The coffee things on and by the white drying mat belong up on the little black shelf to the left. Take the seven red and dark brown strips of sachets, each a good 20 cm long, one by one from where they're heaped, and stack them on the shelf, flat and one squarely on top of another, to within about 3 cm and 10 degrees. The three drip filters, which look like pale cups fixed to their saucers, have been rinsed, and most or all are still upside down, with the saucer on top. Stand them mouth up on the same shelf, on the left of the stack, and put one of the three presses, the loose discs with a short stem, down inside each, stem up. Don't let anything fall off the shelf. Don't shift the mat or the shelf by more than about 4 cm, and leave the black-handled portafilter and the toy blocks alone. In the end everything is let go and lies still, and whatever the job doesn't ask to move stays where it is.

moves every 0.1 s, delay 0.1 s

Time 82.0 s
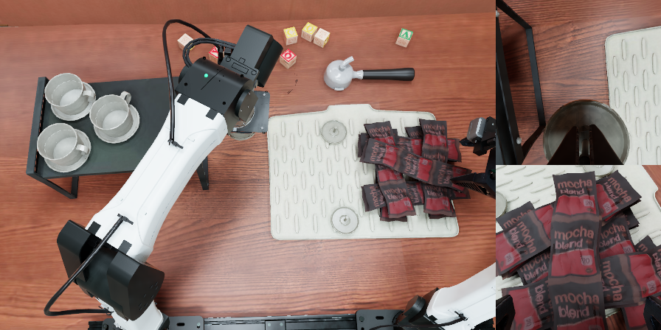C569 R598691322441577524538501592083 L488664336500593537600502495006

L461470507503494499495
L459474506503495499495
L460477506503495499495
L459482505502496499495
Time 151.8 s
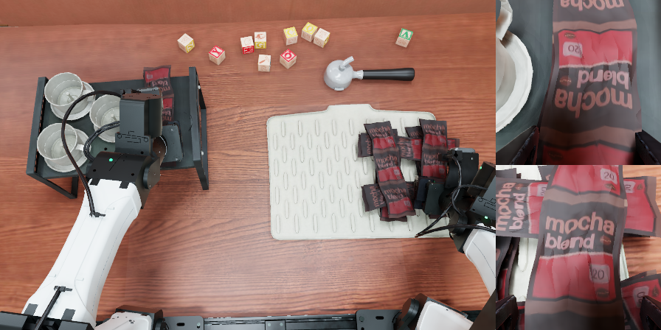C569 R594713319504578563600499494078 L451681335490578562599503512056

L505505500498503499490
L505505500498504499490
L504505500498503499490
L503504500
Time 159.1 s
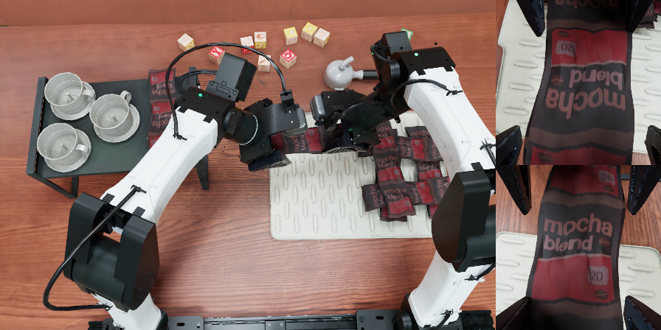C569 R531685331437577490485501599057 L512685330562578508513500401061

R501501502 L500500499500500500460
R501501502 L500499499500501499460
R501501502 L500499499500501499460
L500500499500501500460
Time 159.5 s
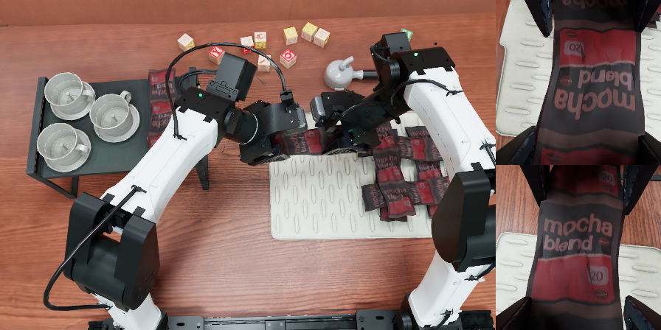C569 R531685331437577489485501599057 L512685330562578508513500401057

R501501501501500499522
R501501501501500499522
R501501501501500499518
R501501498 L501498500
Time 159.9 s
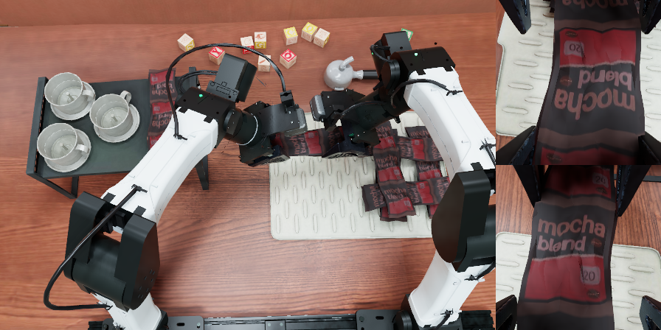C569 R531685332437577491485500599078 L512686330562578507513499401057

R501501498 L501497501
R501501498 L500498501
R504494499 L501497501
R507488499 L501497501
R514476500500503500500 L501497502
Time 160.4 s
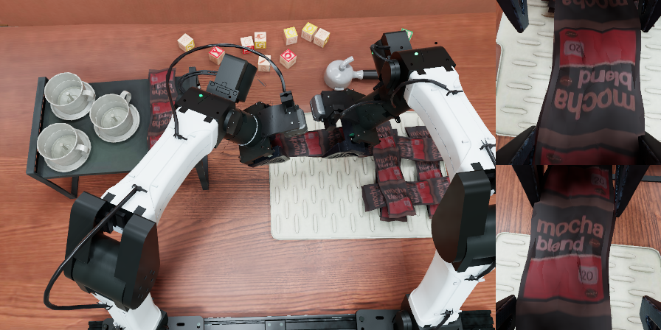C569 R531683332437577490485501599078 L512686330562578507513499401057

R521469500501505500500 L501497501
R519475502502505500500 L501497502
R519477499504510500500 L498495502501497499490
R521477492504514500500 L496492502501494499490
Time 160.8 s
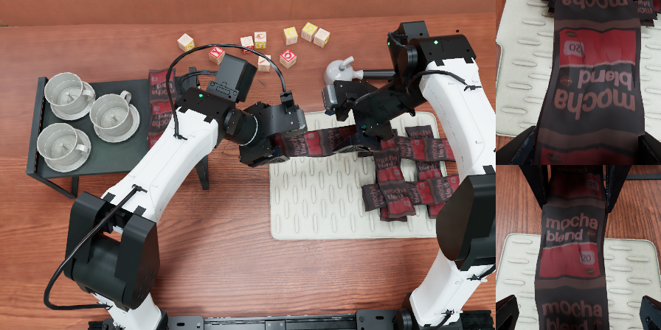C569 R536677332436577492491503600078 L512686330562578507512499401057

R525479485502521499500 L490485503500487500490
R527484483500525499500 L483479503500480500490
R525494481497526500500 L477472505502475500490
R525501482496527500500 L473469507502471501490
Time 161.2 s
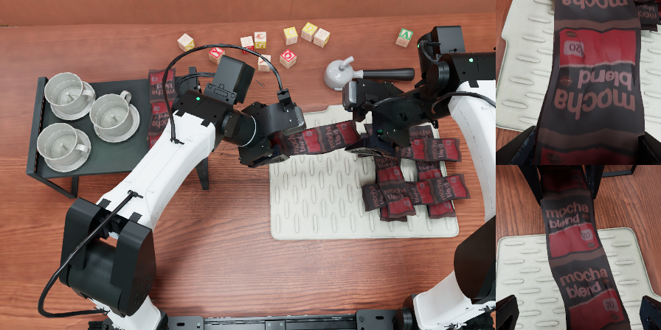C569 R543671329436576511513497599078 L511682329561578514524498403057

R525506482495528500500 L470472508501469501490
R524508482495528500500 L467477510501467502490
R524511482495528500500 L465481511500466502490
R524514483495529500500 L464481511501465502490
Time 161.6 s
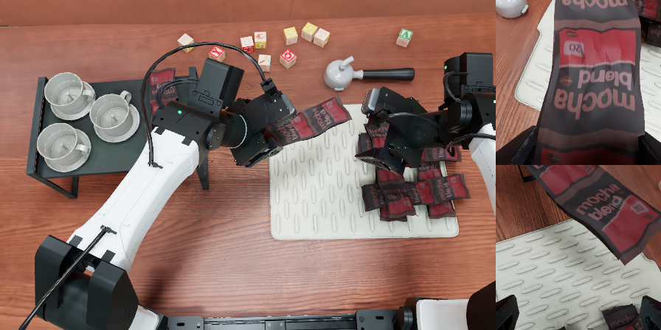C569 R550672325441576528539497592078 L505675330556578529547499412057

R525517483494529500500 L463482512501465502490
R525518483494529500500 L461483511501465502490
R525520484495529500500 L460484512502465502490
R525521484495529500500 L459487511502465502490
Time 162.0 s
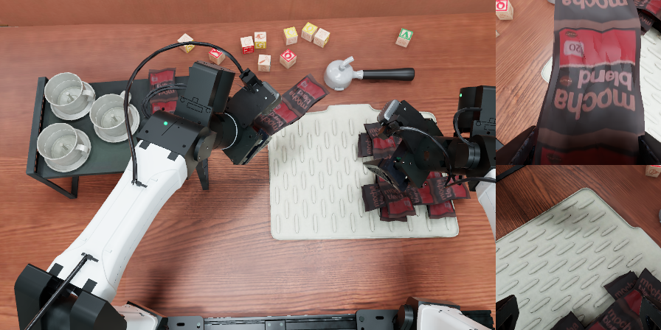C569 R556676321450576542563498578078 L497670332545579543570499428057

R526523484495530500500 L458489510502464502490
R526523484495530500500 L456490509502464502490
R527524484495530500500 L455492509502464502490
R527524485496530500500 L454493508502464502490
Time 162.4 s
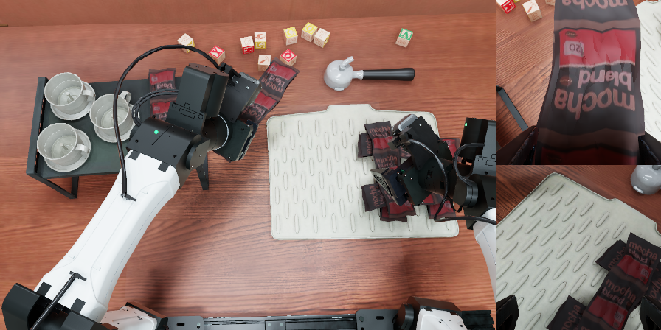C569 R563682317465576555583499555078 L489668333529579554588499453057

R528525485496531500500 L453495508502463503490
R528525485496531500500 L452497508503463503490
R526526487496529499500 L453498507503465503490
R523525489497525499500 L455499506504468503490
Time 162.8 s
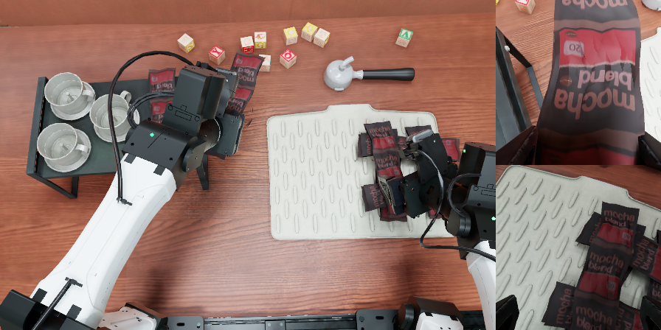C569 R568687314478576561594500534078 L481668335515580558597500476057

R520524491497521499500 L459498505504472503490
R516519492497515499500 L466497503504478503490
R511516495498511499500 L470495503504481503490
R508515497499508498500 L473497502504484503490
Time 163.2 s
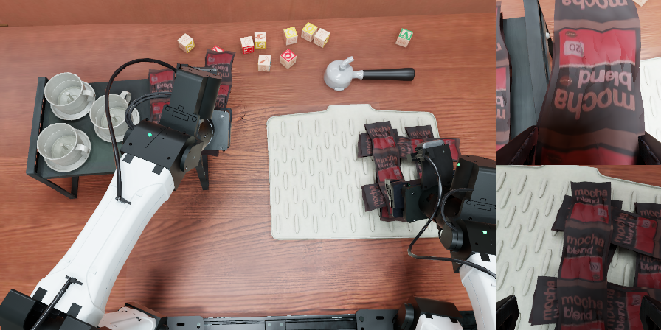C569 R572692313487577562598501519078 L476669336505580560600500493057

R507516497498506498500 L474497501504485504490
R505516496498505498500 L474498501504486504490
R505517497498504498500 L474497502504486504490
R504518496497504498500 L475497502504486504490
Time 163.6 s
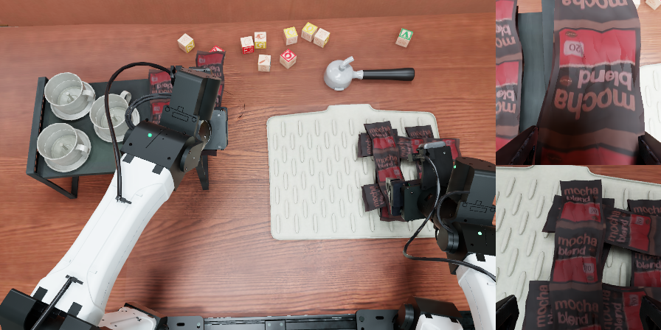C569 R573695314490576564599501515078 L474670336500580559600500499057

R504516495497503498500 L476496502504488504490
R504512495497502498500 L478496502504489504490
R504510495498502498500 L479496501503490504490
R504509496498502498500 L481496501503491504490
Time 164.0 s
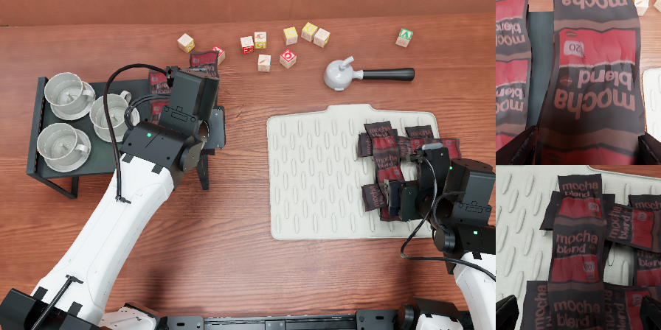C569 R573696314490577563599501514078 L472670336498580560600500502057

R504508495498502498500 L481496501503492504490
R504508495498502498500 L481496501503492504490
R503506496 L484496501503493504490
R502504498 L489496500503495503490
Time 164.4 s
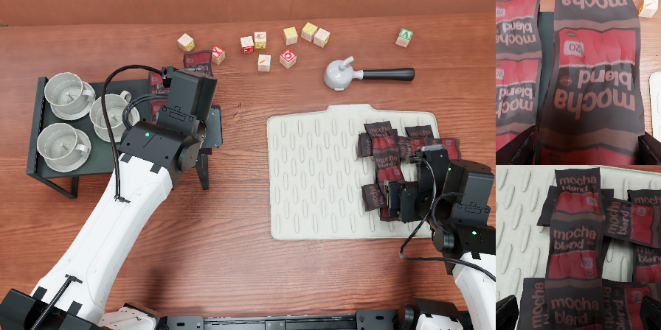C569 R573698313491578562599500513078 L469670336494580560600503507057

L493495500503497501490
L496496500
L499498501
hold
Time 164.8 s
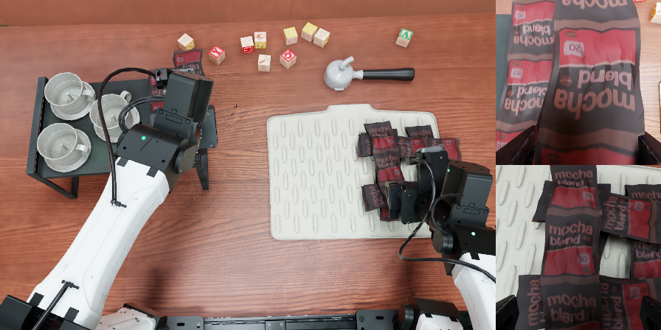C569 R574699313493578562599500512078 L467669336491578562599504510057

hold
hold
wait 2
R499504502 L495502500
R498509504 L488504499
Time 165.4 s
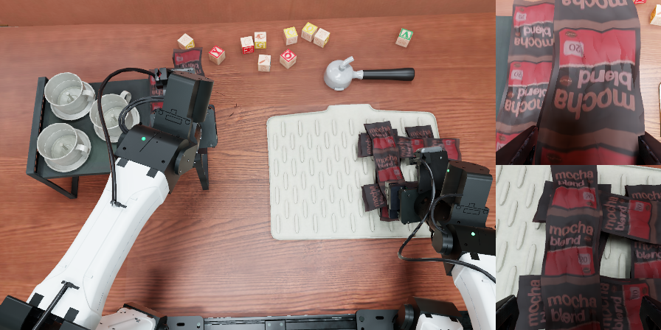C569 R574699314492578563599499513078 L467669336491578562599503511057

R496519505 L477507498499500500490
R496527506 L473508497
R498523502497501501500 L482506497499502500490
R499520501497501500500 L488508497499504500490
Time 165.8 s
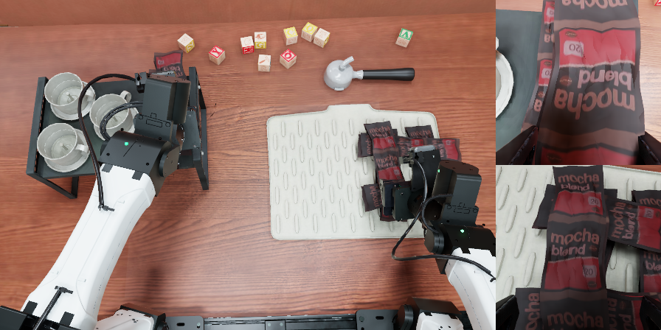C569 R572705316492577564599500513078 L457672335487578562599504516057

R500517503 L492510498499504499490
R500518503 L490512498498504500490
R500516500497501500500 L493510498498504500490
R500511500 L499509499499505499490
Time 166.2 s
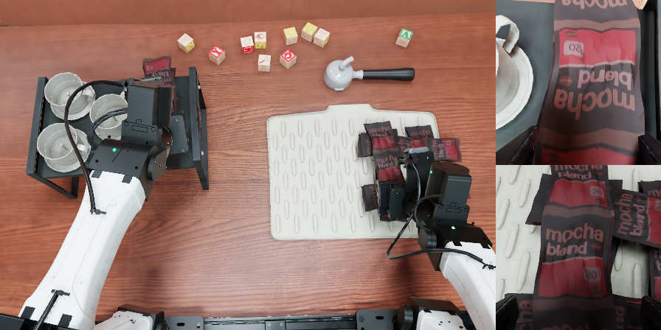C569 R572709318492577564599499513078 L452676335487578561599504516057

R500508501 L502508500500505499490
R501508501 L504508499500504499490
R501508500 L504509499499504499490
R501508499 L503509499499503499490
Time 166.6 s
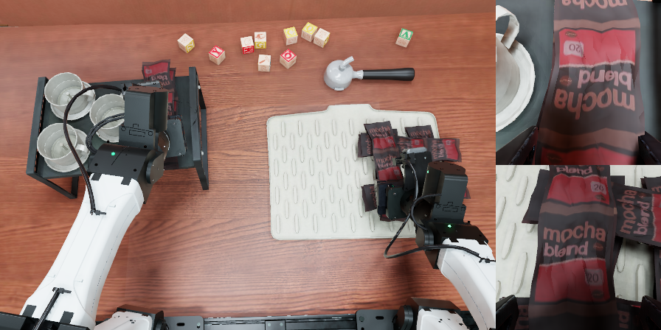C569 R572711318492577564599499513078 L452678335487578561599504515057

R500508499 L503508500499503499490
R500507499 L503507500499503499490
R501505499 L504505500499503499490
R501504499 L504503500499504499490
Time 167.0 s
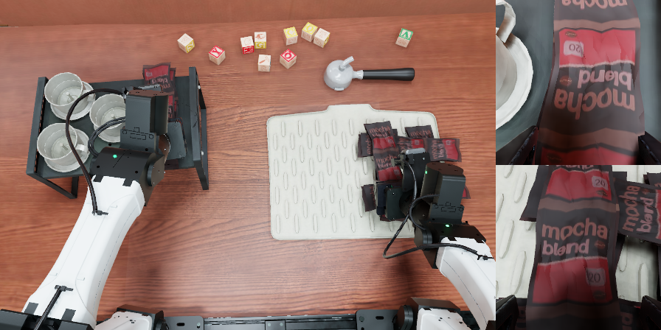C569 R572712318492577563599499513078 L452680335487578561599504515057

R501503499 L504502500499504499490
R501503499 L504502500499504499490
R501503500 L504502500499503499490
L504502500
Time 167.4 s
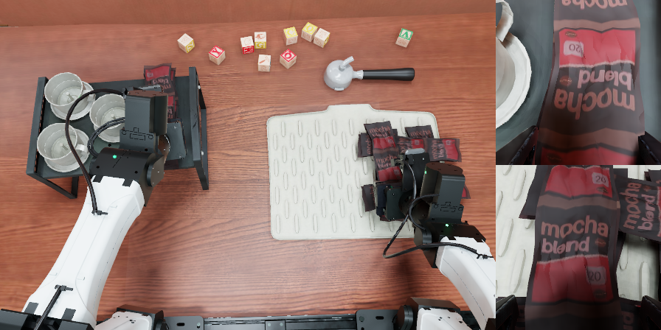C569 R572712318492578563599500513078 L452680335489578561599504514057

L503501500
L502501500
hold
R501499500500500500460 L501501500500501500518
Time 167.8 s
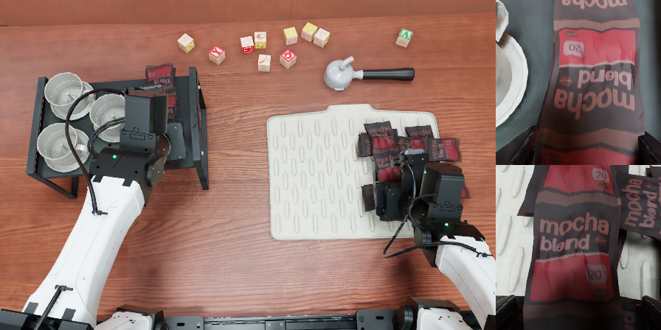C569 R572713318492578562599500513078 L452680335489578561599503513057

R501499500500500500460 L501501500500501500518
R500499500500500500460 L501501500500500500515
R499499500500500500460 L500502499
R500499500500500500460 L500502499
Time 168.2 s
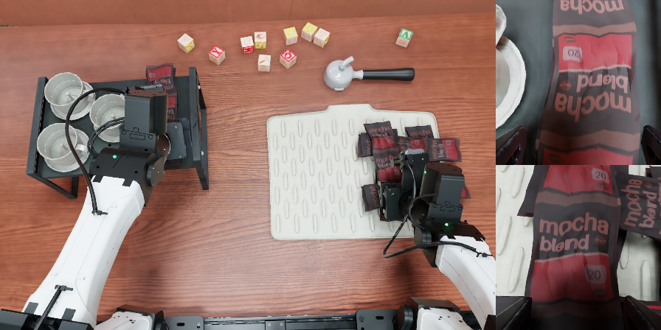C569 R572713318492578562599500513056 L452680335490578562599503512073

L500502499
R500492504502500500490 L501494500501500500500
R500485508504500500490 L502486500503500500500
R500471510505500500490 L502470498504500499500
R501458512507499500490 L502454496505500499500
R498454515508495500490 L509451499507505499500
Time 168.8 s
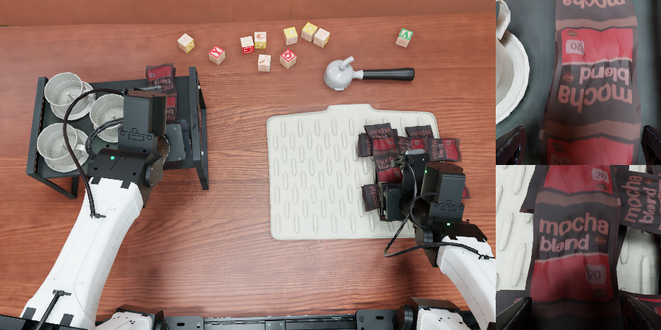C569 R572710317492580560599500513056 L452676333490579560599504512073

R494455518509490499490 L515456501507509498500
R489464517507483500490 L524473499503517499500
R484468515506477500490 L531483499502522500500
R480471516506473500490 L536487499501526500527
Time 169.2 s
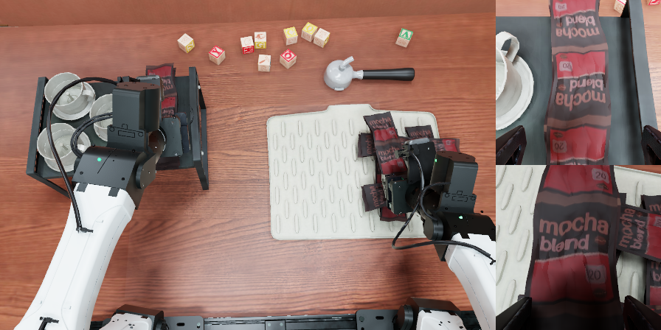C569 R570701319487578561597499522056 L456668333497577564600502501073

R478473516505470501490 L538488499501528500527
R477475515505469501490 L538487500502530500512
R477476515506469501490 L539490500501530500500
R476476515507469502490 L540494499500531500500
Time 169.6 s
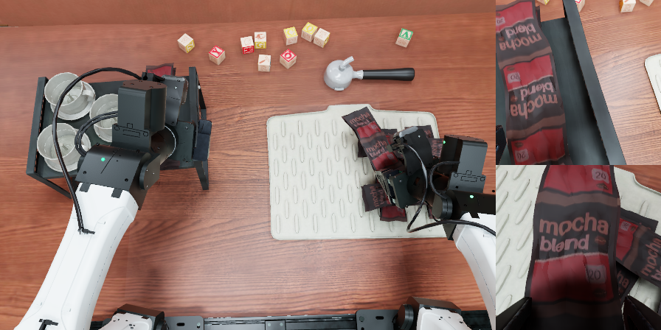C569 R565697322471580553588500547056 L466666332514576563597502475100

R476478514507469502490 L540496499500531500500
R476479514507469502490 L540498499500531500500
R475479514507470503490 L540498499500531499500
R474480515507470503490 L540499498501531499500
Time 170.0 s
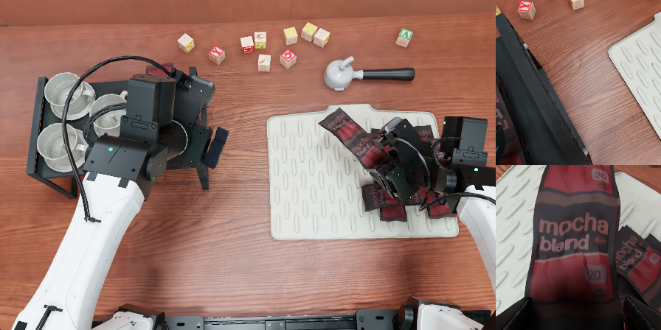C569 R560695324458581542573502569056 L476667332531578555586502449100

R474481514507470503490 L539500498501531499500
R472483514507469504490 L539500497501531499500
R472483513508469504490 L539500498501531499500
R472484513508470504490 L539501497501531499500
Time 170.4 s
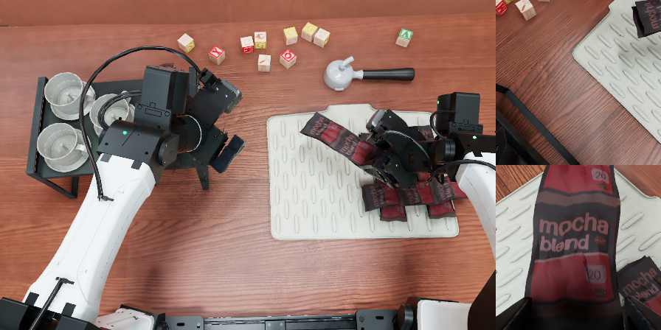C569 R555693326448581527552504585056 L486670331545579542568501427100

R472484513508470505490 L539502497501531498500
R472485513507470505490 L538503497501531498500
R473486513507471506490 L538504497501531498500
R471486513507471506490 L539506497502531497500
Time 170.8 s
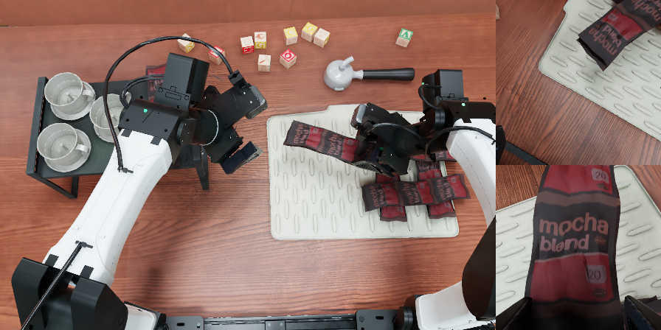C569 R548692328443581512527505596056 L496673330554580526544499410100

R469485513507472506490 L540508497502531497500
R467484511507475506490 L536512497502525497500
R469484509506479506490 L531513499502519497500
R472485507505484507490 L524512499502513497500
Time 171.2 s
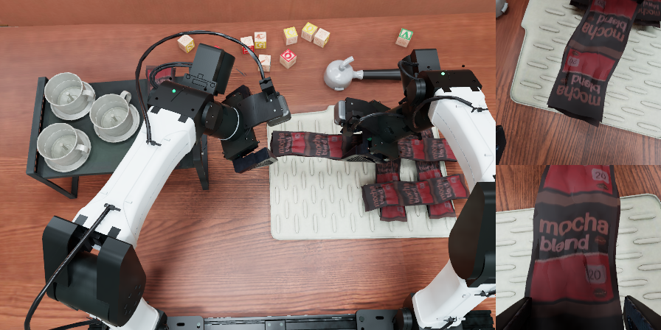C569 R541690330441581497502505600056 L505679329559580511521498402100

R477488507505488507490 L520507502502510497500
R480488505503492507490 L517507501501507497500
R482488503502494506490 L515507501500505497500
R482488503502495506490 L514508501500503497500
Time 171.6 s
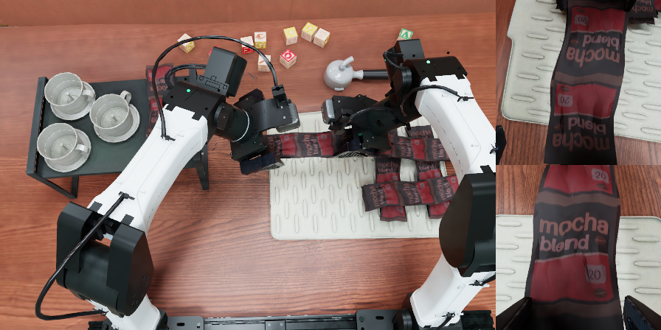C569 R537688331441581494493503600056 L509681330561579510515501401100

R483489502502496506490 L512510499498503498500
R483490502501497506490 L511514496497502499500
R484489502501497506490 L510516496496502499500
R484489502501497506490 L510515495496502499500
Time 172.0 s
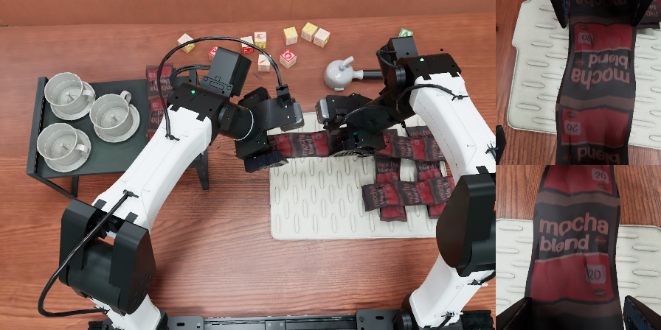C569 R535687331441581493490501599056 L511682331562578511514503401100

R486490502500498506490 L508513496495501499500
R488492502500499506490 L507511495495501499500
R490493502500499506490 L506509496496501499500
R490493502500499506490 L506508496496501499500
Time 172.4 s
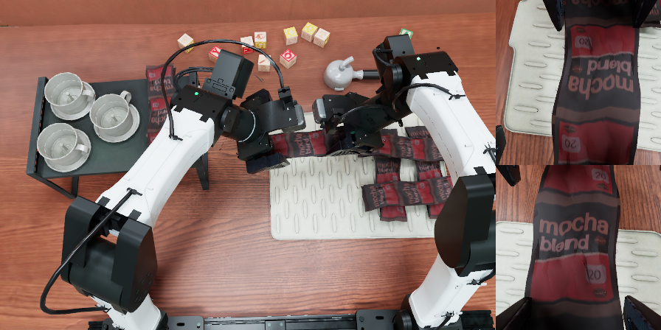C569 R534687331441581493489501599056 L511683331562578511513503401100

R490493502500499506490 L506508496496501499500
R490493502500499506490 L506508496496501499500
R491493502500499505490 L505507496496501499500
R494495501500500504490 L504504497
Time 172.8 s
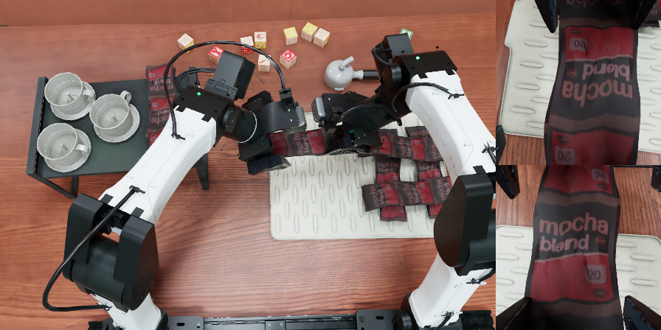C569 R532686332439579492488501599056 L512685331562578508513500401100

R497497500 L502501498
hold
hold
hold
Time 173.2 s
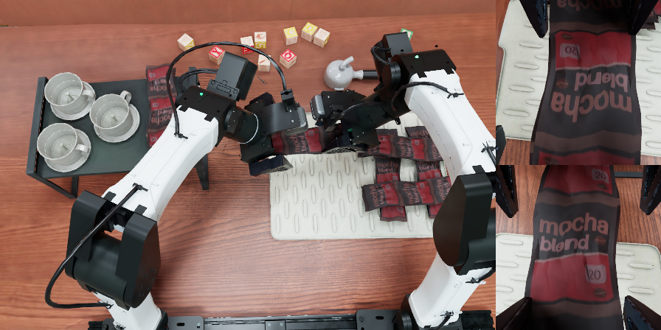C569 R531685332437577492488500599056 L513685330563578507512499401100

hold
L500500500500500500460
L500500500500500500460
L500500500500500500460
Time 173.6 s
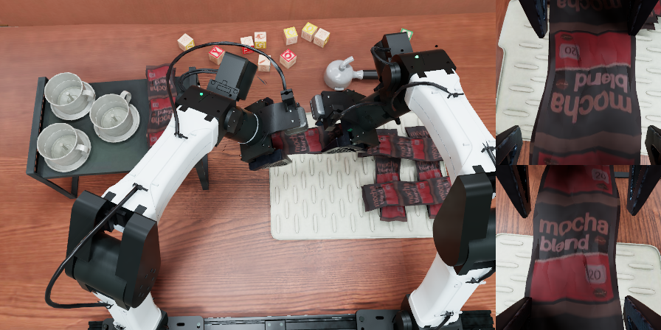C569 R531685332437577492488500599056 L513685330563578507512499401061

L500500500500500500460
L500500500500500500460
L500500500500500500460
L500500500500500500460
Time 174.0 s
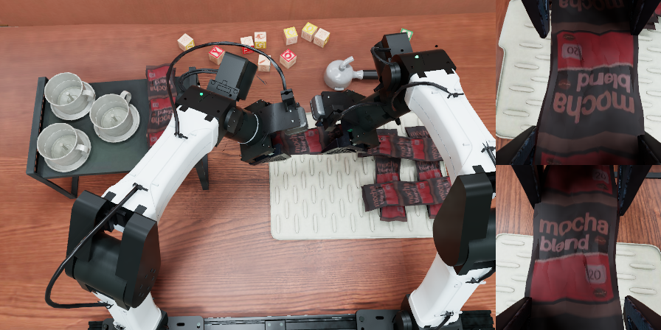C569 R531685332437577492488501599057 L513685330563578507512499401057

R501500500500500499522
R501500500500500499522
R501500500500500499518
hold
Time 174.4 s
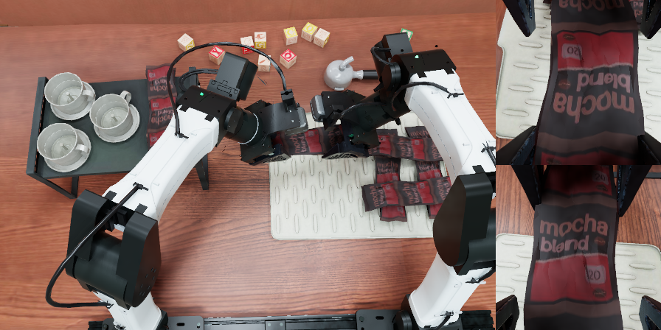C569 R531685332437577492488501599077 L513686330563578507512499401057

L500498500
hold
R504493501
R507486502
R514475504503500500500 L498496500501498500490
R520468506506501501500 L497494501501496500490
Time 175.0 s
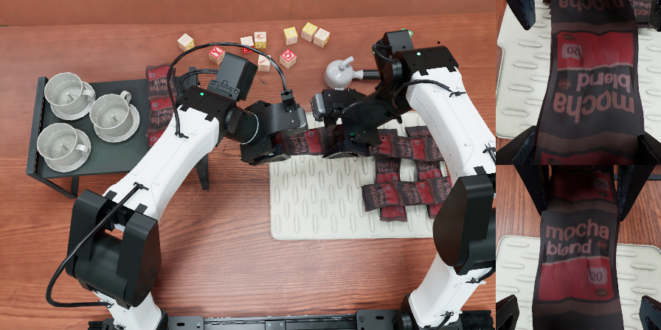C569 R532681331437577491489503599077 L513686330562578507513498401057

R524467506508501502500 L496492502501495500490
R526469506512502503500 L491482505503488500490
R527470504515502504500 L485473506504482500490
R533478503514504504500 L479466507504477500490
